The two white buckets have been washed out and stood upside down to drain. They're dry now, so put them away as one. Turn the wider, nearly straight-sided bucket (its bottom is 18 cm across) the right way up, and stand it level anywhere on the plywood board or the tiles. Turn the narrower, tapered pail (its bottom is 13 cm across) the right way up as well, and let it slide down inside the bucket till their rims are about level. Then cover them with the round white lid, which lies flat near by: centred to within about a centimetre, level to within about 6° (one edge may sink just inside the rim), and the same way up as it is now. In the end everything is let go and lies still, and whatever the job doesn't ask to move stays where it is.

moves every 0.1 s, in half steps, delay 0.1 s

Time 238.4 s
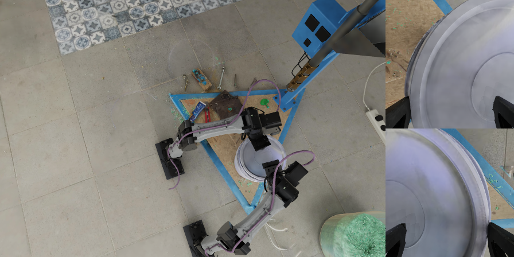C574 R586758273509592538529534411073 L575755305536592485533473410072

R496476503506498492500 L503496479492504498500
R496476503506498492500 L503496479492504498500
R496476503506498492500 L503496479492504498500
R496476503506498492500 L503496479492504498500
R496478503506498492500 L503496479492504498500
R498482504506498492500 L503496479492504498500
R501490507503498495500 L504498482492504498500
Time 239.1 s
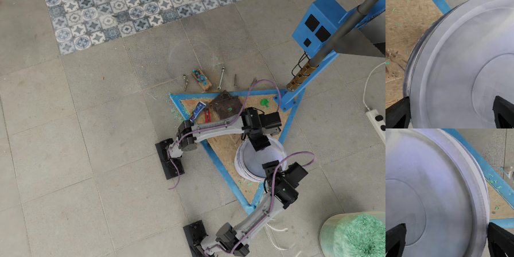C574 R586756272511591539530535411073 L575755304536592484532472410072

R504498511 L503498486494504499500
R505502513 L503498488495504497500
R505502513 L503498490495504497500
R505502513 L503498490
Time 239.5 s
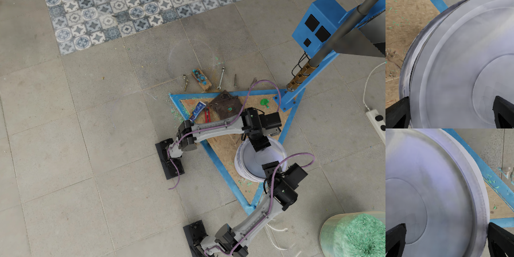C574 R586755272512591539530534411073 L575755304536592483532471410072

R504502515 L503498490
R504502515 L503498490
R504502515 L503498490
R504502515 L503498490
R502502514 L503498490
R502500514 L503498490
R502500514 L502498492
R502500514 L502498492
R502502514 L502500492
R502502514 L502500492
R502500514 L502500492
R498506521 L499504497
R498510528 L496510505
R498510528 L496508505
R496510527 L497504505
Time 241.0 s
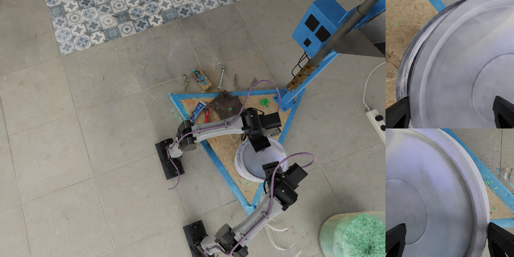C574 R586755272513591539530534411073 L575756304536592482532470410072

R499510526 L501500503
R499512524
R498510523
R498512523
R498512523
R498512523
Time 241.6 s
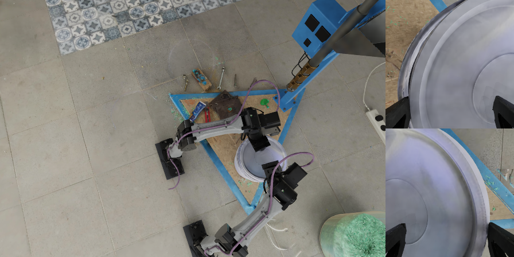C574 R586755272514591539531534411073 L575756304536591481532469410072

R498512523
R498512523
R496512522
R496512522
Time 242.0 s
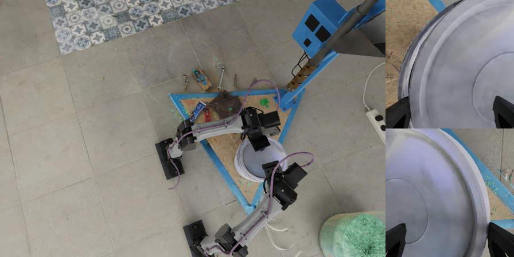C574 R586754272514591539531534411073 L575756304537591481530469410072

R496512522
R497514525 L496498503
R495514529 L497498507
R495516529 L497500507
R495520524 L496504503
R497522521 L498506499
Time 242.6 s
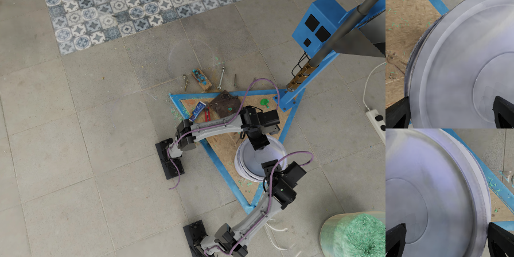C574 R586754273514591540532534411073 L575756305537591481530469410072

R498524519 L499506497
R498518519 L500504496
R498516517 L502502496
R498512517
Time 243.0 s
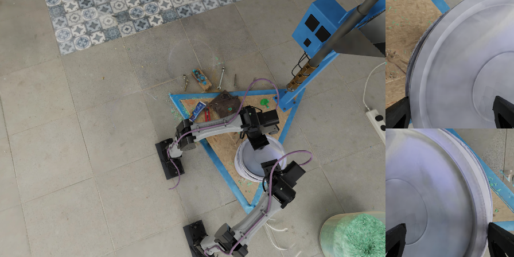C574 R585756274514591539531534411073 L574757305537591481531469410072

R498512517
R498512517
R498512519
R498512517
R498512517
R498512517
R498512517
R498512517
R498512517
R498512517
R498516517 L502502496
R498520519 L502502496
R498522517 L502504496
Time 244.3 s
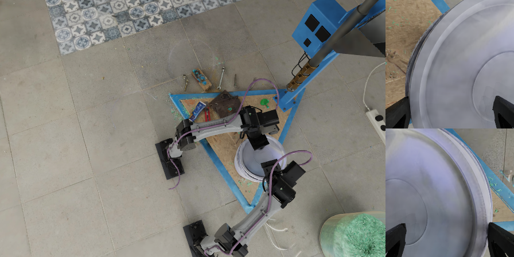C574 R585757274513591539531533411073 L574757305537591481531469410072

R497520516 L502504496
R497512516 L501504498
R497508514
R498508513
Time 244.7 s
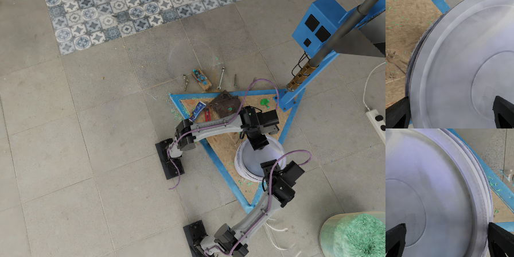C574 R586758274513591539531533411073 L574757305537591481531469410072

R497508510
R499506506506500501508 L500502500499500502508
R499504502505500503508 L500502500499500502508
R502500496504500502514 L497500505501498503514
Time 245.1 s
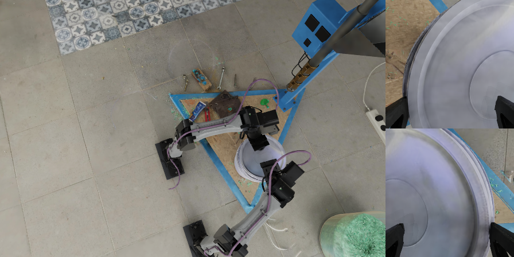C574 R585758274514591540532534412078 L575757305537591480530467410078

R501498489501502503510 L497498512504498502509
R507486477498502504505 L491488527507496503505
R512472461 L488478543509496504500
R517450446 L482456560509494504500
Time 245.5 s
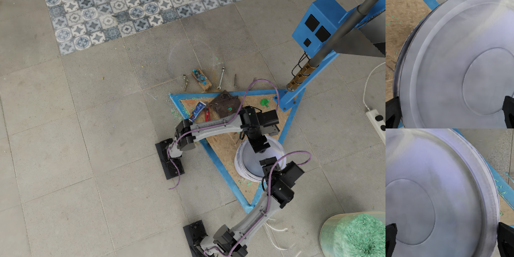C574 R585755275514589544533537413090 L574754303539589475527463411089

R520442432494504504500 L476448577512492508500
R520454414487504509500 L470458590514490516500
R518468400479506512500 L461474599517486519500
R514500407472508516500 L458510591517484524500
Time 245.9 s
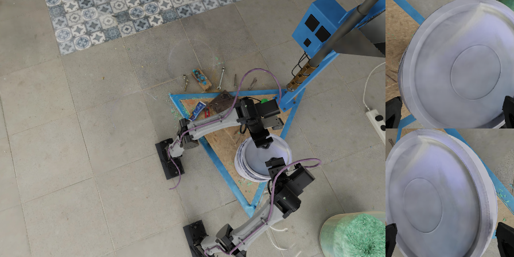C574 R588740274517583553538544419090 L575739306547583471520458411089

R502530419469508518500 L459534576518484527500
R493550432468508520500 L469546563520486528500
R498548441472508517500 L479544561521486526500
R502542445473510514500 L483542563522484524500
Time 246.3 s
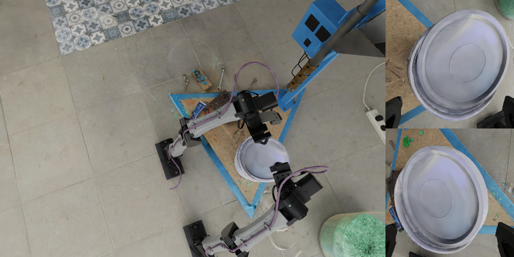C574 R589737269515585551537543418090 L572736308545584469520457412089

R503534453477508511500 L485542564523484522500
R505528453479508507500 L488542565523482522500
R506526456479510507500 L488540565523482522500
R506526456480510508500 L488540565523482522500
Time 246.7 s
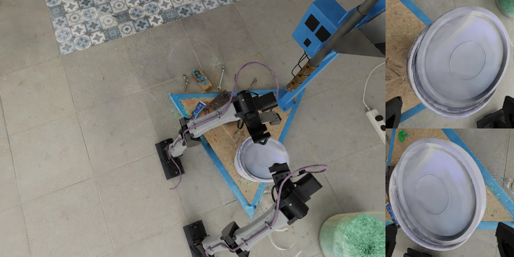C574 R589739268513586550536543417090 L571736308545584469520457412089

R506526456480510508500 L488540565523482520500
R506524456480510508500 L489540568523482520500
R508524457481510506500 L489540568523482520500
R506526456480510508500 L489540568523482520500
R506526456480510508500 L490540566523482520500
R508524457481510506500 L488540565523482520500
R506526456480510508500 L489538564523484520500
R508524457481510506500 L487534563524484519500
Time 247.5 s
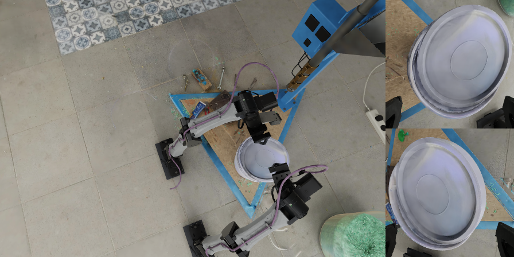C574 R589739268513586550536543417090 L572737308544584468520457412089

R508524457481510506500 L487534563524484519500
R506524456480510508500 L487534563524484519500
R506524456480510508500 L489532564525484517500
R506524456480510508500 L490532562525484517500
R508524457480510508500 L490532562525484517500
R508526457480510508500 L490532562525484517500
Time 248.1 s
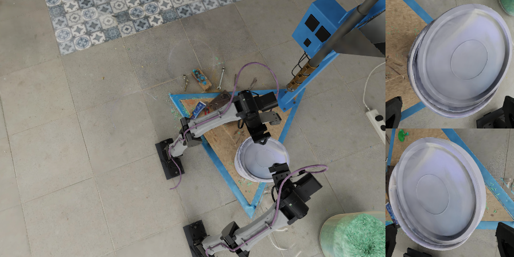C574 R589739268513586550536542417090 L571737308543584468521456412089

R506522461481508506500 L490532562525484517500
R505520467482508505500 L489534564525484517500
R503520470484506506500 L487532558523484518500
R503520470484506506500 L486524547520488514500
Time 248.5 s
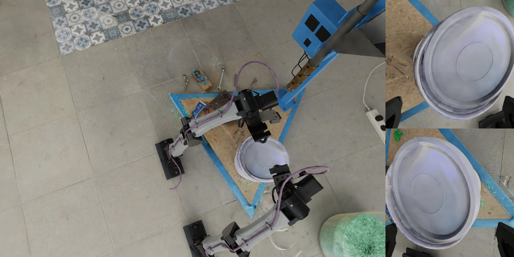C574 R589739266513587548535541416090 L572739311543586471524459412089

R503518470484506506500 L486520538518490513500
R503518470484506506500 L485518535518490513500
R503518470485506504500 L485518535518490513500
R503518470485506504500 L485518535518490513500
R503518470484506506500 L485518535518490513500
R502518472484506506500 L485518535518490513500
R502518472484506506500 L487516531516492512500
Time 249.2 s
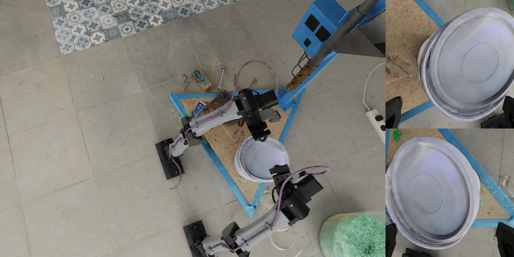C574 R589739266513587547535541415090 L572739312542587473525460412089

R503516475487506505500 L486516529514492511500
R504514478489504504500 L486516529514492511500
R503514479489504504500 L487516527514492511500
R503512479491504505500 L487516527514492511500
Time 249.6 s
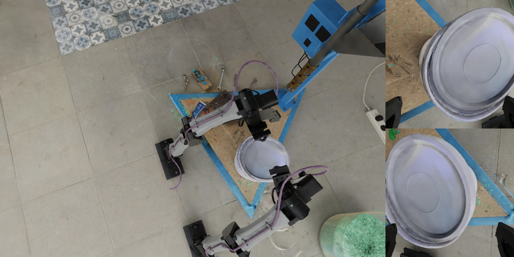C574 R589740265513588546534539414090 L572740313542587474525461411089

R502512481491504505500 L487516527514492511500
R502512481491504505500 L487514527513492511500
R502512481491504505500 L487514527513492511500
R502512481491504505500 L487514527513492511500
R512516488491496491473 L485514526513492511500
R524520496490488480473 L488514525513492511500
R545528513488480461460 L487514523513494511500
R563514526490476444473 L488512521511494510500
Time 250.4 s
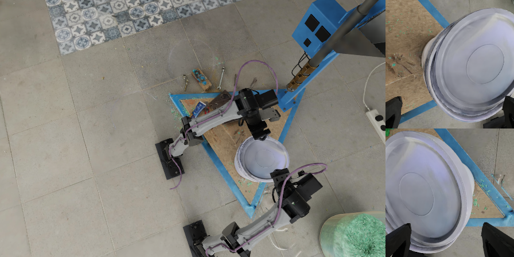C574 R591745265512590543537536414057 L572740313542587475526462411089

R575498543490470433460 L487512518511494510500
R581488557491466427472 L487512518511494510500
R576490550490470433476 L487512518511494510500
R568508539486474442490 L487512518509494509500
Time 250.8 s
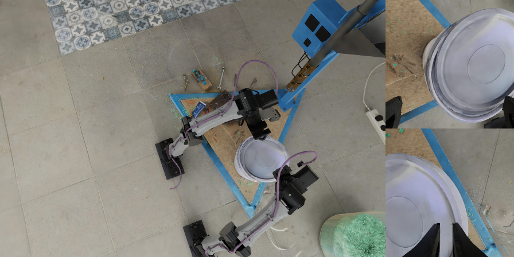C574 R601749274531585543561517422001 L572740314542588476526463411089

R550518520489484459500 L488512516509494509500
R534522508493492472500 L488512516509494509500
R521520499498498481500 L488512516509494509500
R514510494501502485500 L488512516509494509500
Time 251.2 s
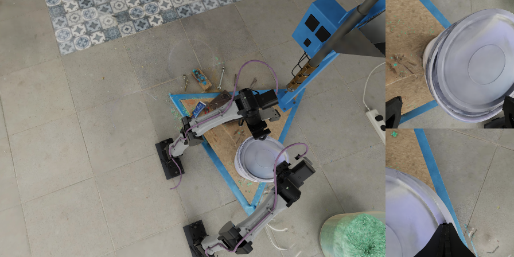C574 R606758277537584541569505427000 L572740314542588476526463411089

R512500493503502486500 L488512516509494509500
R512510490501504489500 L489510514507496508500
R510524489499504493500 L488508510505496507500
R503530488497504496500 L490508506504498506500
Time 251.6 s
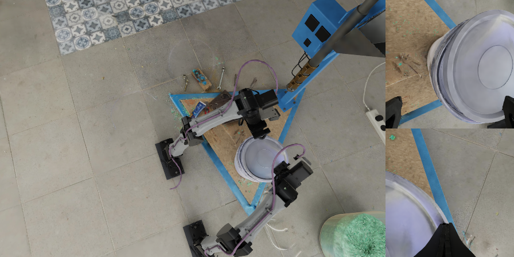C574 R607758278541580544569504428000 L571741315541589479528466410089

R496530489496504500500 L490506502502498505500
R492530489493504501500 L490506502
R485532490491504505500 L491506500
R479532492491504505500 L491504500
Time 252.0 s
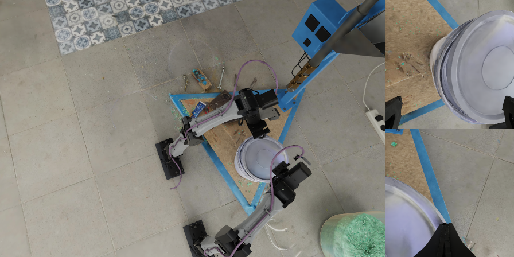C574 R608758279544577546569504428000 L571741316540589480528467410089

R479530492490504506500 L491504500
R480532490489504508500 L491502500
R481532489489504508500 L491502500
R481532489490504511500 L491502500
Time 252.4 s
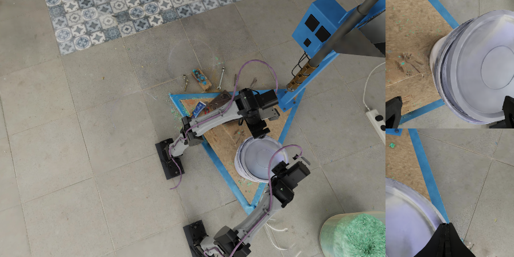C574 R608757279545577545569502428000 L571741316540589480529467410089

R481532489490504511500 L492502498
R481532489490504511500 L492502498
R481532489490504511500 L492502498
R481532489490504511500 L492502498
R481532489490504511500 L492502498
R481532489490504511500 L492502498
R481532489490502511500 L492502498
